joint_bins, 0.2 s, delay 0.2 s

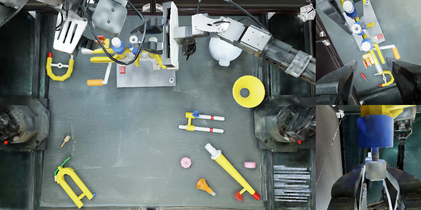R joints -36 5 11 72 32 96, 215 43 288, 2 92 -39, -100 1 -2, 20. L joints 35 5 -28 -12 99 50, 204 114 352, -4 -30 -95, -95 32 -6, 48. Camera 1 -5 857, 8 -2 -100, 0 -100 2

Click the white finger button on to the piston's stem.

128 128 126 125 128 131 0 128 128 128 128 128 128 199
